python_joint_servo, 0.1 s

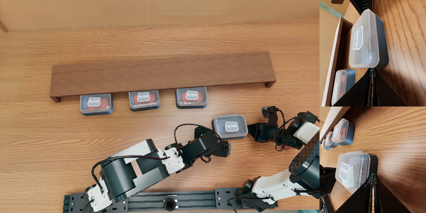R joints -40 100 40 -33 -46 -43, 251 -309 23, 44 57 -70, 15 -81 -56, 0. L joints -65 117 49 31 -13 47, 234 -169 24, 53 -61 -59, -73 2 -68, 0. Camera 20 36 903, 35 -1 -94, -3 -100 -1
right.servo_j([-0.697, 1.751, 0.691, -0.580, -0.803, -0.748])
right.gripper.move(0.000)
left.servo_j([-1.140, 2.044, 0.863, 0.539, -0.227, 0.823])
left.gripper.move(0.000)

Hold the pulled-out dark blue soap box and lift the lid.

right.servo_j([-0.707, 1.776, 0.649, -0.565, -0.815, -0.763])
left.servo_j([-1.159, 2.082, 0.880, 0.543, -0.214, 0.818])
